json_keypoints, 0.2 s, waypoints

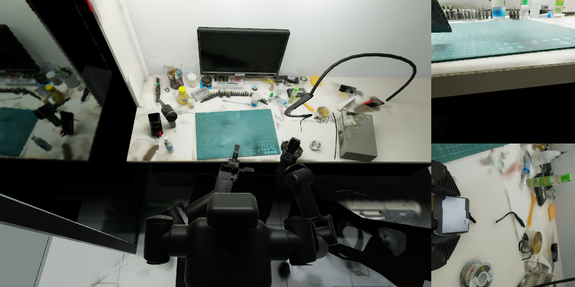R 552 -376 21, 74 -36 -57, -44 -90 0, 58. L 542 -68 -41, 87 -18 -46, -45 9 -89, 108. Camera -98 38 1277, 46 1 -89, 2 -100 0
{"right": {"points": [463.1, -332.7, 89.4, 569.0, -340.4, 21.1, 534.9, -410.8, 21.0]}, "left": {"points": [437.0, -46.8, 13.7, 513.1, -62.4, -97.8, 570.2, -73.7, 16.0]}}

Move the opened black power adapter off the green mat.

{"right": {"points": [463.1, -332.7, 89.4, 561.6, -355.8, 21.1, 542.3, -395.5, 21.0]}, "left": {"points": [436.7, -47.1, 13.4, 512.9, -63.0, -97.9, 569.8, -74.1, 15.4]}}
